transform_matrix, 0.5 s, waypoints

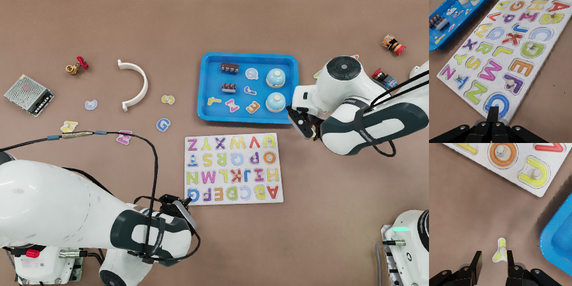R 300 -250 54, -2 -4 -100, 84 54 -3, 36. L 85 135 39, 62 -35 -71, -74 -57 -36, 1. Camera -110 23 1043, 35 3 -93, 1 -100 -3
right matrix: -0.537 0.843 -0.016 0.300 0.843 0.536 -0.035 -0.250 -0.021 -0.032 -0.999 0.054; gripper: 0.036
left matrix: 0.277 -0.737 0.617 0.085 -0.746 -0.569 -0.346 0.135 0.606 -0.364 -0.707 0.039; gripper: 0.001

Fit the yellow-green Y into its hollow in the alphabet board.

right matrix: -0.669 0.743 0.000 0.314 0.743 0.669 -0.002 -0.249 -0.001 -0.002 -1.000 0.041
left matrix: 0.271 -0.739 0.617 0.085 -0.753 -0.562 -0.342 0.134 0.600 -0.372 -0.709 0.037; gripper: 0.000
